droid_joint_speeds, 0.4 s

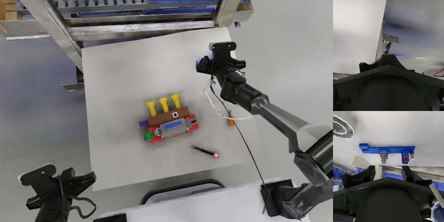R joints 23 114 -79 -61 30 77, 509 -169 67, 76 -13 -64, 12 99 -7, 58. L joints 9 47 -43 2 57 -4, 204 341 150, 55 12 -82, -21 98 1, 0. Camera 161 84 750, 27 -6 -96, -19 -98 1

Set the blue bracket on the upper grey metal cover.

[-0.01, 0.01, 0.00, -0.01, 0.00, 0.00, 0.32, 0.00, 0.00, 0.00, 0.00, 0.00, 0.00, 1.00]
